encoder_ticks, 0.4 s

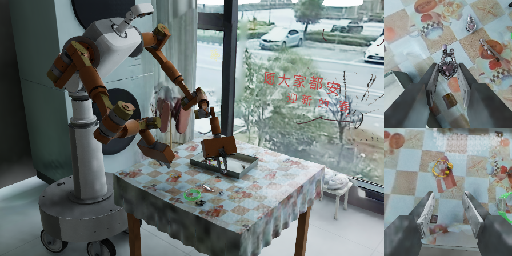R joints 5 41 2 -118 38 48 23, 317 -171 99, 16 51 -85, 96 -29 1, 30. L joints -6 89 -28 -59 -32 57 -18, 561 -56 62, 33 -41 -85, -79 -62 0, 19. Camera 999 -1677 881, -32 88 -34, 94 34 0
2106,2517,2075,707,2485,2590,2315,30,1983,3066,1731,1375,1683,2699,1843,19

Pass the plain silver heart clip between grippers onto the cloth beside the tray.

2106,2517,2075,707,2485,2590,2315,29,1988,3071,1735,1394,1684,2681,1847,16
